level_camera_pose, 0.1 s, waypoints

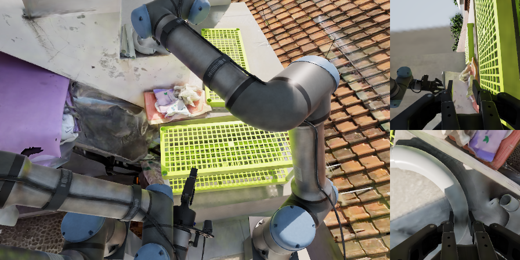R -135 540 813, -21 94 27, -78 0 -62, 24. L -5 683 302, 24 -6 97, -3 100 7, 34. Camera 1019, 0 82 57, 100 0 0
R466635453479594527422500438024 L499671326524494597497600507034

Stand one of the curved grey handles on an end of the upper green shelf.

R468627452479594526422500437000 L499671326523494597497600507035
